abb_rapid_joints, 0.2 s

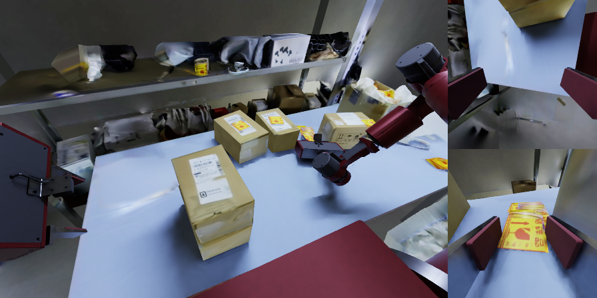R joints 0 52 -55 -107 -2 87 144, 576 -621 17, 88 -40 -25, -42 -91 -3, 52. L joints -85 80 61 -129 11 -30 -122, 367 157 249, 30 -25 -92, -95 -1 -31, 92. Torso joints 386. Base. Head -22 42. Camera 90 -22 556, 69 -27 -67, -37 -93 0
T_ROB_R: MoveAbsJ [0.4,51.8,-54.8,-107.1,-2.3,87.4,144.2], vmax, fine, tool0;
T_ROB_R: g_MoveTo 52.1;
T_ROB_L: MoveAbsJ [-85.4,80.4,61.5,-128.6,10.7,-29.7,-122.4], vmax, fine, tool0;
T_ROB_L: g_MoveTo 91.7;
Set_torso [386.5];
Set_base [0.0,0.0,0.0];
Set_head [-21.9,42.1];

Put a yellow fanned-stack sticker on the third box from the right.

T_ROB_R: MoveAbsJ [0.7,51.8,-54.8,-107.2,-2.1,87.4,144.2], vmax, fine, tool0;
T_ROB_R: g_MoveTo 39.4;
T_ROB_L: g_MoveTo 91.5;
Set_head [-21.8,42.0];
